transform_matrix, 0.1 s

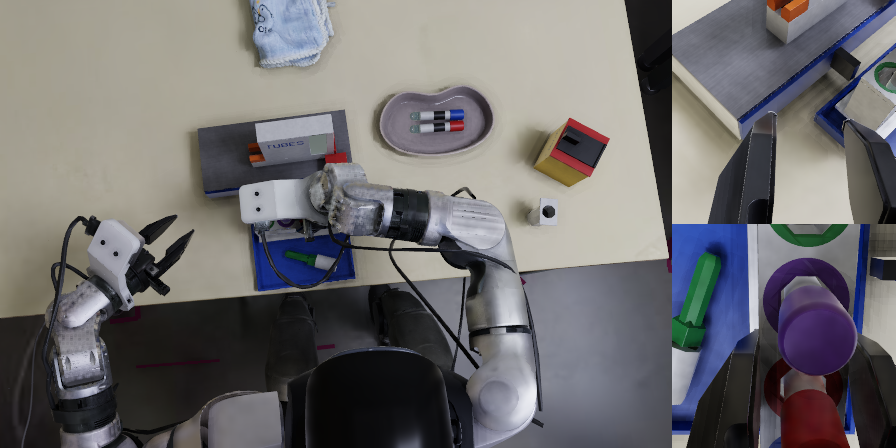R 258 69 67, -3 35 -94, 100 5 -1, 30. L 239 229 147, 64 -61 -47, -69 -73 1, 26. Camera 114 31 921, 15 -1 -99, -7 -100 0
right matrix: -0.042 0.999 -0.026 0.258 0.936 0.048 0.348 0.069 0.349 -0.010 -0.937 0.067; gripper: 0.030
left matrix: 0.346 -0.688 0.638 0.239 -0.319 -0.726 -0.610 0.229 0.882 0.008 -0.471 0.147; gripper: 0.026

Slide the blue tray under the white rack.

right matrix: -0.047 0.998 -0.028 0.257 0.936 0.054 0.349 0.070 0.350 -0.010 -0.937 0.063; gripper: 0.015
left matrix: 0.352 -0.688 0.635 0.239 -0.315 -0.726 -0.611 0.229 0.882 0.015 -0.472 0.146
